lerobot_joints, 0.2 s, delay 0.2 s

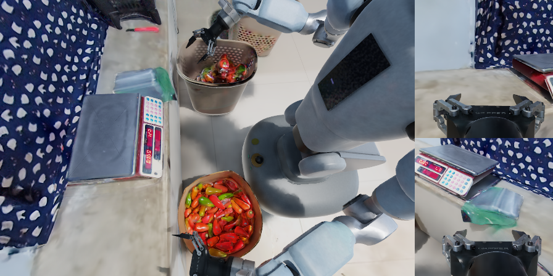R joints -84 57 70 109 6 -26 -57, 420 -431 110, 75 31 -58, 48 -86 17, 92. L joints 67 -79 -56 -106 -4 23 39, 539 327 110, 93 -25 -28, -27 -96 0, 104. Camera 418 247 750, -4 -39 -92, -100 9 0
{"right_j1.pos": -84.1, "right_j2.pos": 56.9, "right_j3.pos": 70.0, "right_j4.pos": 108.6, "right_j5.pos": 6.4, "right_j6.pos": -26.0, "right_j7.pos": -57.2, "right_grip.pos": 89, "left_j1.pos": 66.9, "left_j2.pos": -79.1, "left_j3.pos": -55.5, "left_j4.pos": -105.7, "left_j5.pos": -4.3, "left_j6.pos": 23.1, "left_j7.pos": 38.8, "left_grip.pos": 100}

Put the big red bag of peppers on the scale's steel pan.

{"right_j1.pos": -100.4, "right_j2.pos": 48.7, "right_j3.pos": 84.8, "right_j4.pos": 108.6, "right_j5.pos": 1.4, "right_j6.pos": -18.8, "right_j7.pos": -70.1, "right_grip.pos": 89, "left_j1.pos": 66.9, "left_j2.pos": -79.1, "left_j3.pos": -55.5, "left_j4.pos": -105.7, "left_j5.pos": -4.3, "left_j6.pos": 23.1, "left_j7.pos": 38.8, "left_grip.pos": 100}
